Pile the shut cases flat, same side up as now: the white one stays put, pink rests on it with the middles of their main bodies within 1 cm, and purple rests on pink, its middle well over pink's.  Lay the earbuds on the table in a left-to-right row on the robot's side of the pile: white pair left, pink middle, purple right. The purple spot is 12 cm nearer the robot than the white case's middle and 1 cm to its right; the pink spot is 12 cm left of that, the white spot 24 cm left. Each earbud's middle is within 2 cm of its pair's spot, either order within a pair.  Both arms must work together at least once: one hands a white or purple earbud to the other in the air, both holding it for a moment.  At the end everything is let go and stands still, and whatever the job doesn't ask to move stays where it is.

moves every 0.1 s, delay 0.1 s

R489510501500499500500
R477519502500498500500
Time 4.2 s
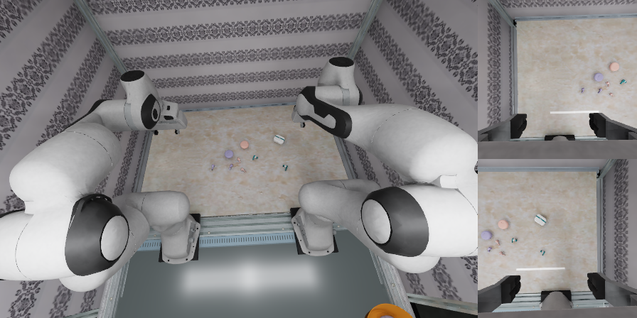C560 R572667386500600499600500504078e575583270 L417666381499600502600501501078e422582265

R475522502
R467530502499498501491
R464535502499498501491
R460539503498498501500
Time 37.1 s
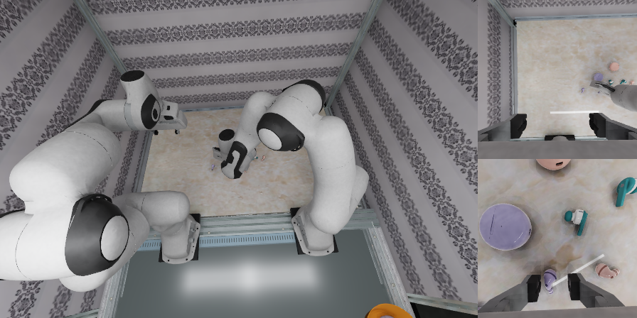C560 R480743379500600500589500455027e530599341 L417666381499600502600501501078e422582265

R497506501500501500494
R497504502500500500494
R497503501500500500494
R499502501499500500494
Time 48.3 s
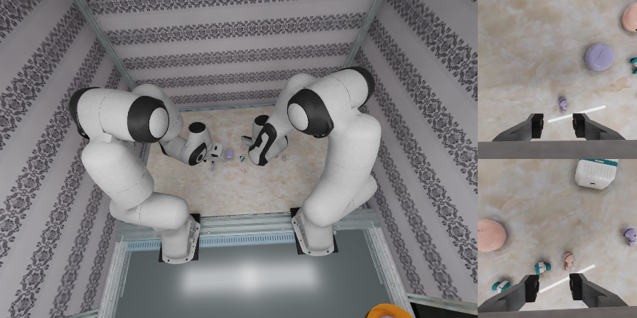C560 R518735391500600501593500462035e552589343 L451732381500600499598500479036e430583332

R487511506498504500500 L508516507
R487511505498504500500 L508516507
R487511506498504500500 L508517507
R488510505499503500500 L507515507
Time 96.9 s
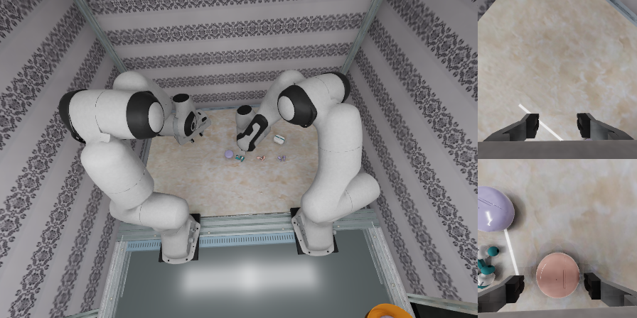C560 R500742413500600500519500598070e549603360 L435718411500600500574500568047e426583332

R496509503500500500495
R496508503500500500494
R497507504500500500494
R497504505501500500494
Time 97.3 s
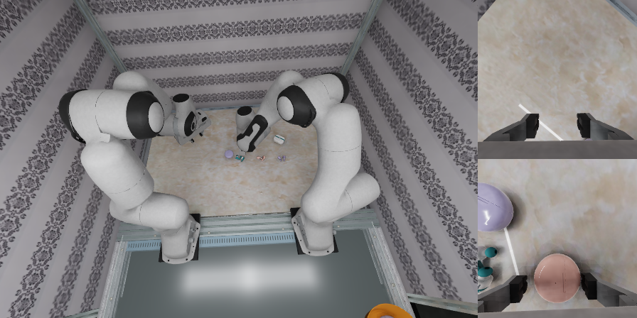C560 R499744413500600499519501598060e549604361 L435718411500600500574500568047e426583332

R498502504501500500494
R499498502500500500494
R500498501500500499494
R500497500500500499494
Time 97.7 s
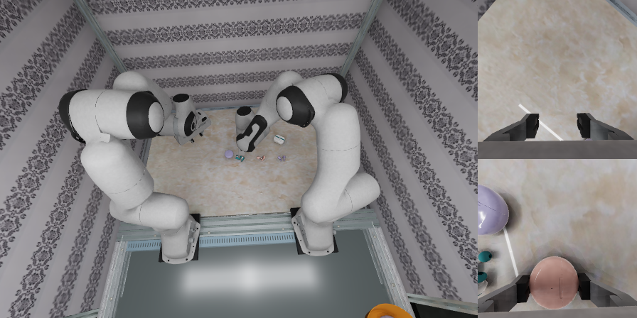C560 R499744414500600500519500598051e549605362 L435718411500600500574500568047e426583332

R501497500500500499495
R501497500500500499495
R501497500500500499507
R501497500
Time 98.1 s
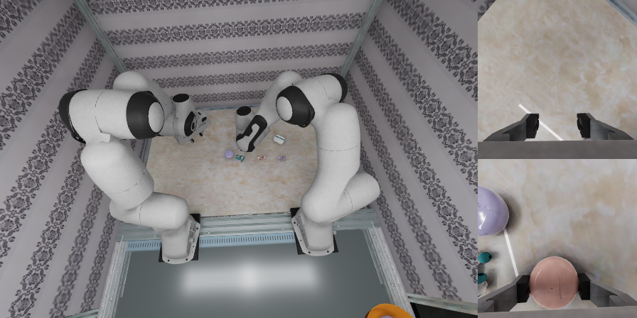C560 R498744414500600500519500598050e549605362 L435718411500600500574500568047e426583332

R502497500
R502498500
R502498500
R502498499
R501498499
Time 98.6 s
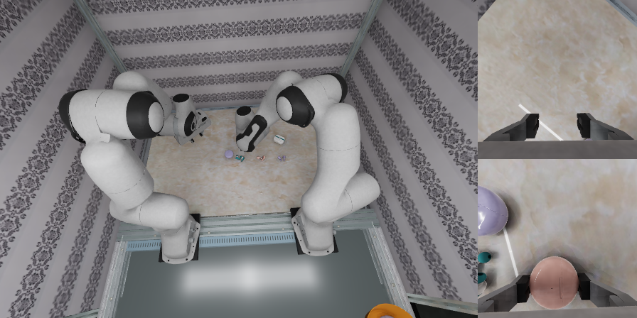C560 R499744414500600500519500598050e549605362 L435718411500600500574500568047e426583332

R501498499
R501497500
R501497500
R501497500
R500498499
hold
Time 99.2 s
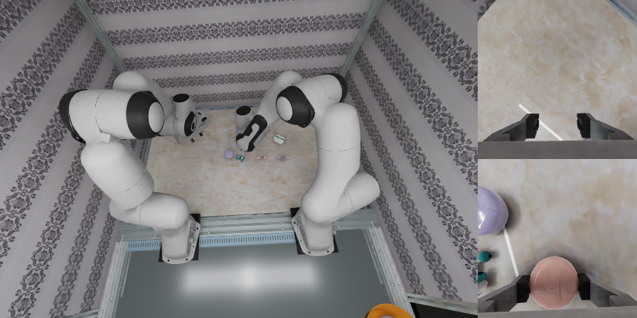C560 R499744414500600500519500598050e549605361 L435718411500600500574500568047e426583332

hold
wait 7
R503493496
R504486494
R505474496
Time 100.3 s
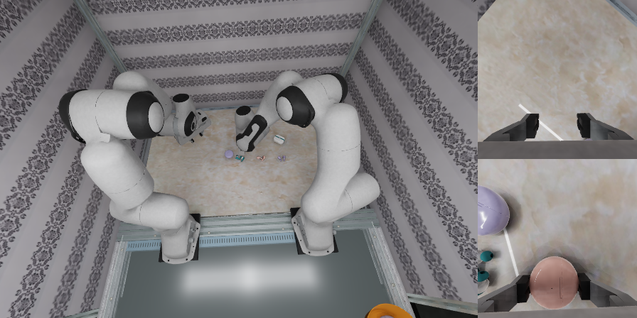C560 R499743414501600500519500598050e549604361 L435718411500600500574500568047e426583332

R504464498
R517466501
R530473502
R536483502
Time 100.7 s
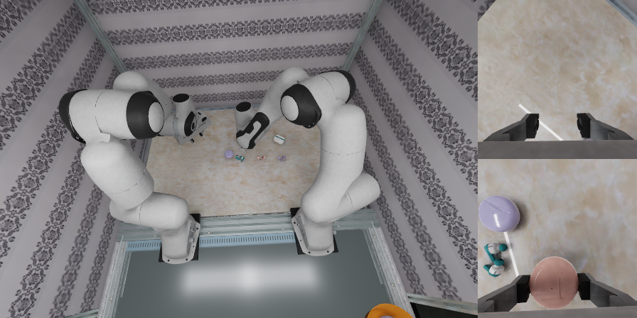C560 R501735414502600502519498598050e551599357 L435718411500600500574500568047e426583332

R543491502498499503500
R544495502498499503500
R544496503498499504500
R531496502499499504500
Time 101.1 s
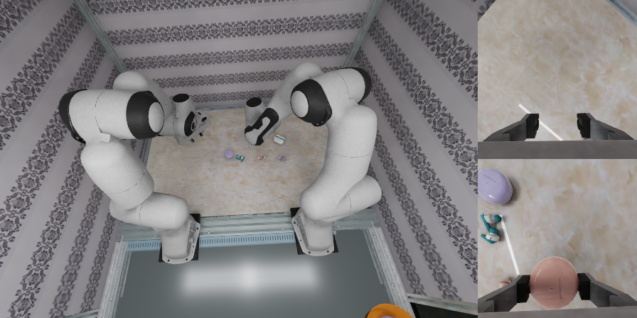C560 R515732416504600501519498598050e558595355 L435718411500600500574500568047e426583332

R531496502499500504500
R532495502499500504500
R537495504500499505500
R530495503500499505500
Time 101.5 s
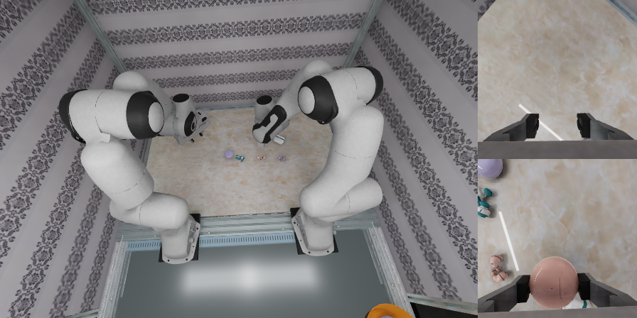C560 R526732418504600500519499598050e563593354 L435718411500600500574500568047e426583332

R533495504500500505500
R535495504500500504500
R536495505500500504500
R530496504500500504500
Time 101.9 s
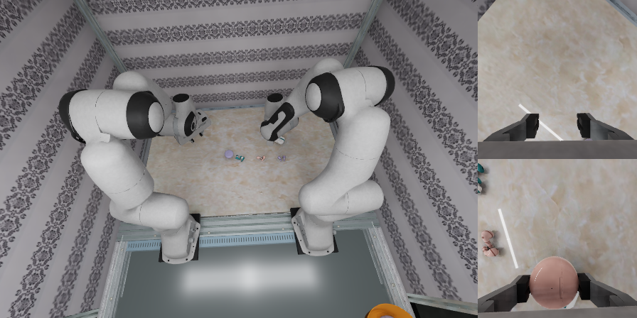C560 R538731419504600500519499598050e567592353 L435718411500600500574500568047e426583332

R527499504500500504500
R522501503500500504500
R519503503501499504500
R514503503501499504500
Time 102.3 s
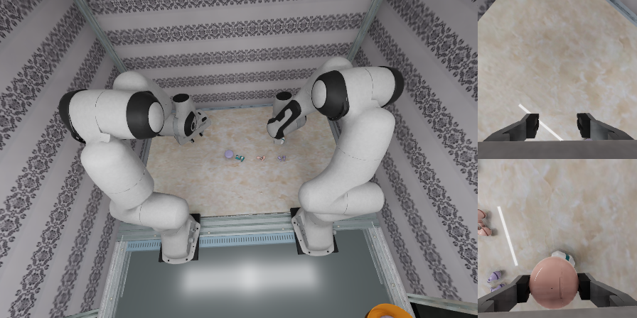C560 R547731421504600499520500598050e571591353 L435718411500600500574500568047e426583332

R508507502501499504500
R502510502501500504500
R499511502500500504500
R498514503500500504500
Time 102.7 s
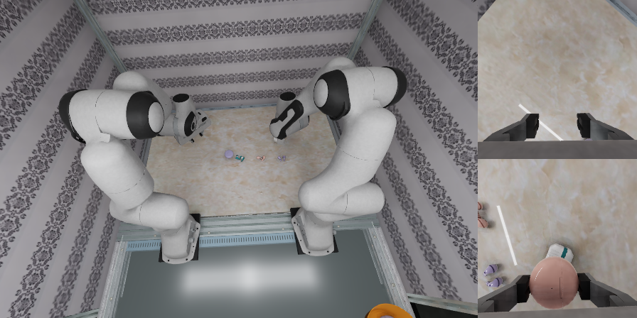C560 R551731421504600500519499598050e573591353 L435718411500600500574500568047e426583332

R498516504500499504500
R498516505501499504500
R498516505501499504500
R498516506501499503500
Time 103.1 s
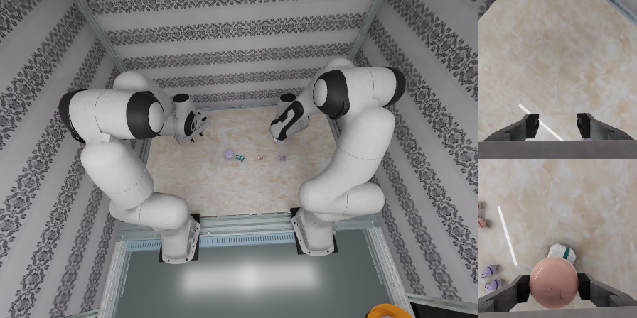C560 R551733420503600500520500598050e573592354 L435718411500600500574500568047e426583332

R498513506
R497511506
R497509507
R497508507
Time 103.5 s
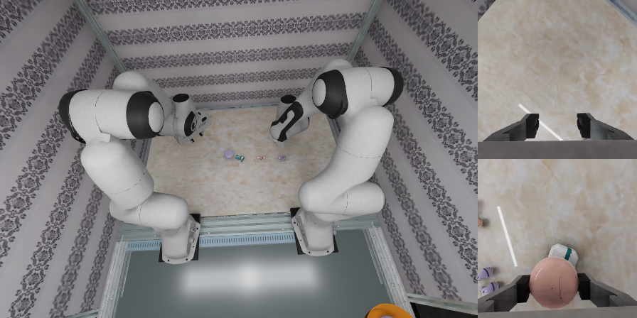C560 R551735420502600500520500598050e573593355 L435718411500600500574500568047e426583332

R497508507
R498508507
R498508506
R498506506
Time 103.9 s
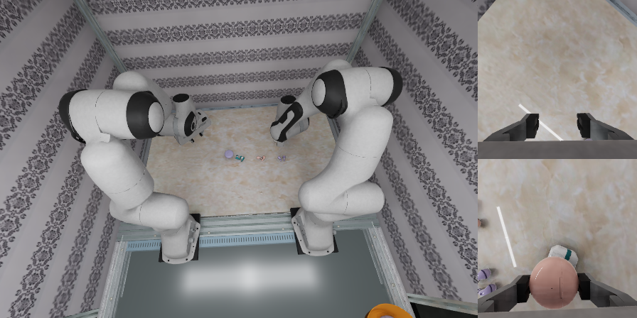C560 R550736420501600500519499598050e573594356 L435718411500600500574500568047e426583332

R498504505
R499501504
R499499502
R499498500
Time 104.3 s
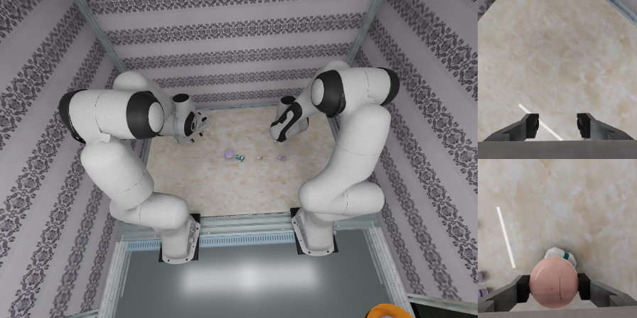C560 R550737422500600501518499598050e573595358 L435718411500600500574500568047e426583332

R499498499
R500498498
R500498498
R500498498
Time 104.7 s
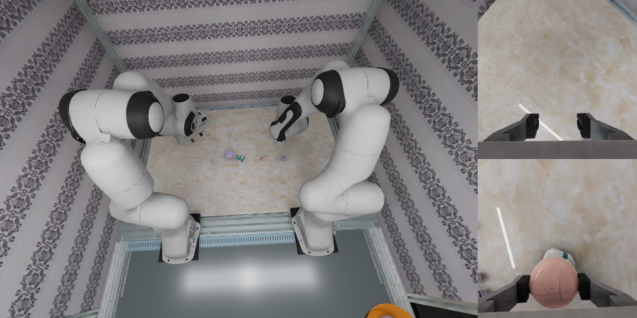C560 R550737422500600501519499598050e573595358 L435718411500600500574500568047e426583332

R500498498
R500498498
R500498498
R500498498
R500498498499500500514
R500498498499500500512
R500498498499500500509
R500498498
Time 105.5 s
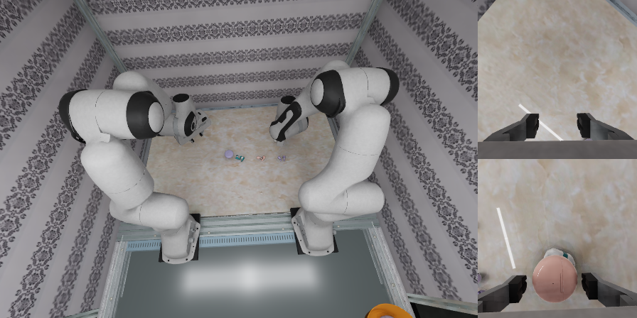C560 R550737422500600500519500598064e573595358 L435718411500600500574500568047e426583332

R501498498
R501498499
hold
hold
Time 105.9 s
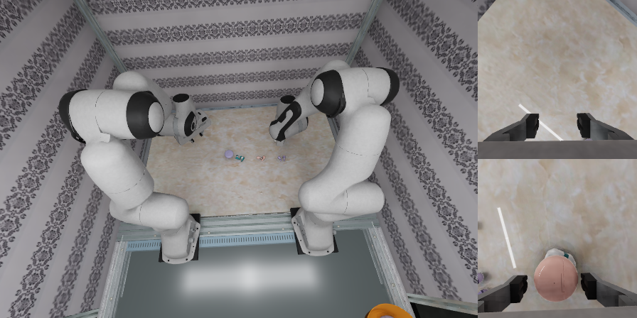C560 R550737422500600500519500598063e573595357 L435718411500600500574500568047e426583332

R502494496
R502488493
R497480493
R491473494
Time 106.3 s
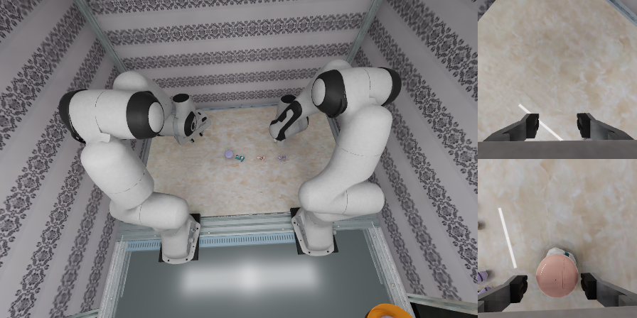C560 R550735421500600499519501598063e573594356 L435718411500600500574500568047e426583332

R477479492
R466488490
R459498487
R453505486
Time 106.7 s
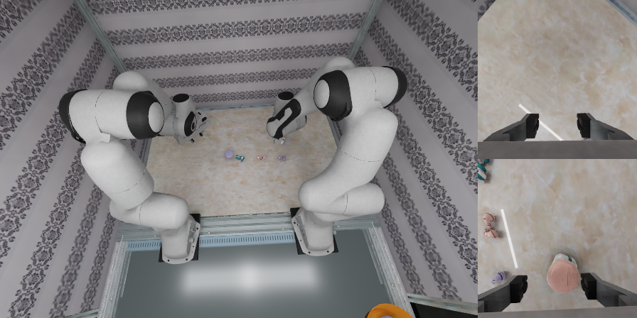C560 R544729419500600500518500598063e571590351 L435718411500600500574500568047e426583332

R451507486
R451508488
R465508493
R466510494
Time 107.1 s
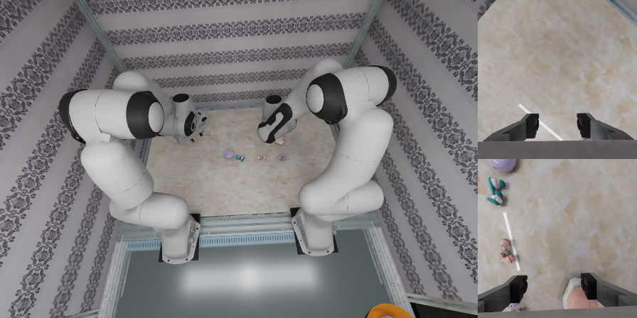C560 R530729414500600499517501598063e566590351 L435718411500600500574500568047e426583332

R464511495
R457513494
R464513497
R461514499501501500505
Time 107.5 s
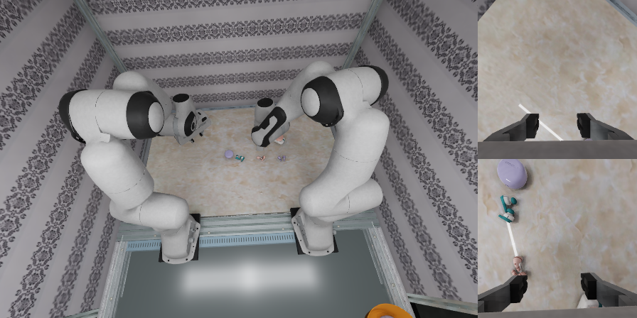C560 R520730410500600499518501598063e562591350 L435718411500600500574500568047e426583332

R459514500501501500505
R454515499
R463514501
R461515500
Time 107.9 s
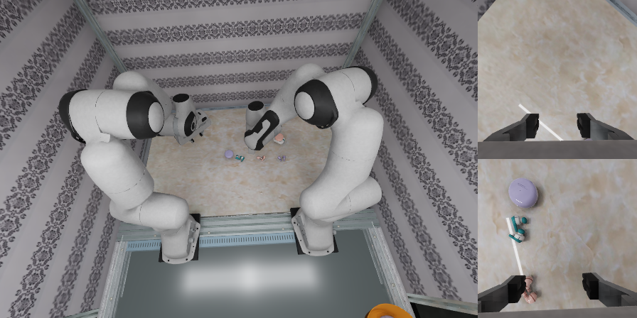C560 R510731406499600499518501598066e557592350 L435718411500600500574500568047e426583332

R459515500
R454516498
R463515501
R461515500
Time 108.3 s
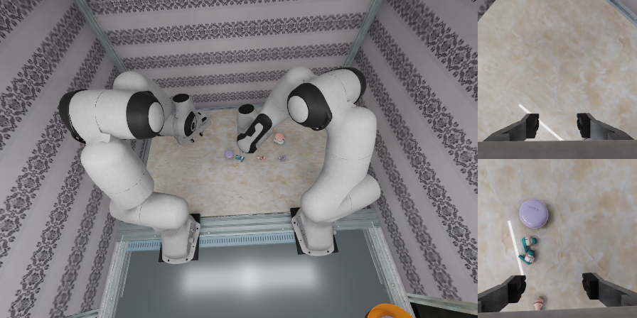C560 R499732403498600499518502598066e552594351 L435718411500600500574500568047e426583332

R462516501
R461515501
R463515501
R467515502502501498505
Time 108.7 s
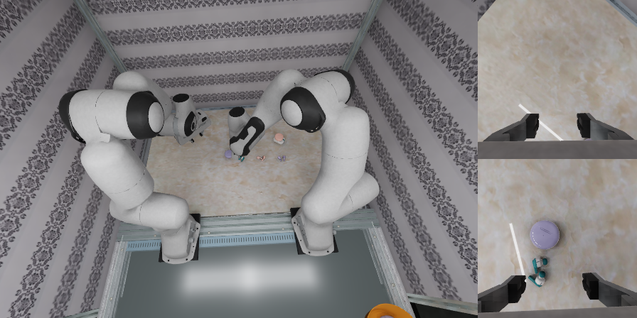C560 R489733400498600498518502598066e548596352 L435718411500600500574500568047e426583332

R473515503502501498505
R478514505502501498500
R482514506502500498500
R485513507502500498500
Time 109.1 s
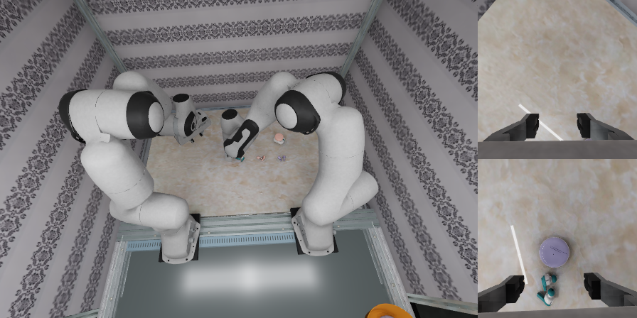C560 R481734398498600498519502598070e544598352 L435718411500600500574500568047e426583332

R486513507502500498500
R486513506503500498500
R485513506503501498500
R487512506503501498500
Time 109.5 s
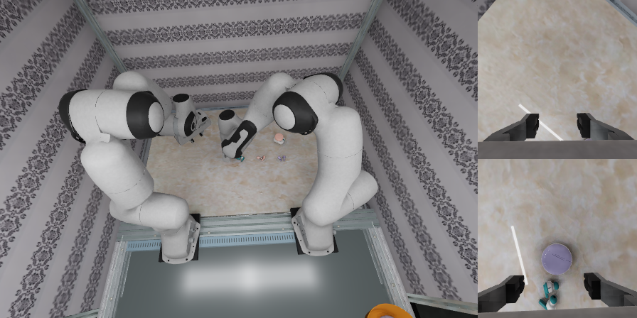C560 R479734398498600498519502598070e543599352 L435718411500600500574500568047e426583332

R490512507502500498500
R494512508502500497500
R495512509502500497500
R495512509503500498500
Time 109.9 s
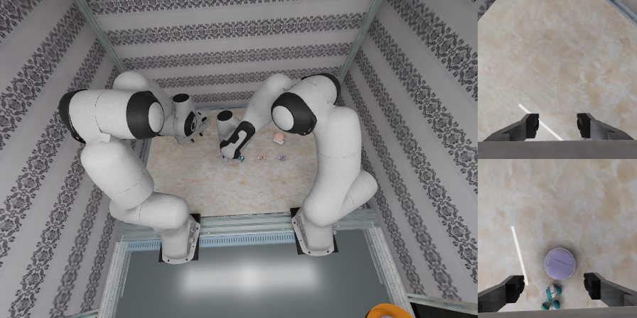C560 R477734397499600498519503598070e542599352 L435718411500600500574500568047e426583332

R495511509503500498500
R496511507
R497508505
R498505503
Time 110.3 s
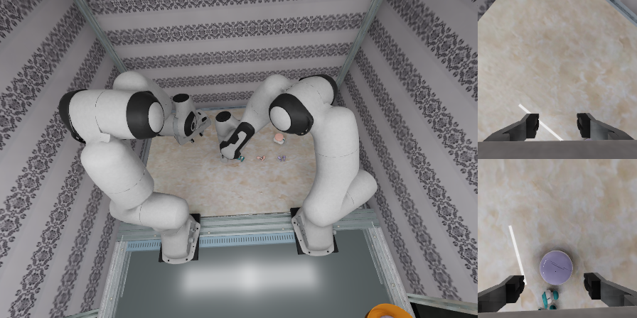C560 R476737399500600499519501598070e541601353 L435718411500600500574500568047e426583332

R499501502
R500498501
R501496500
R501497499
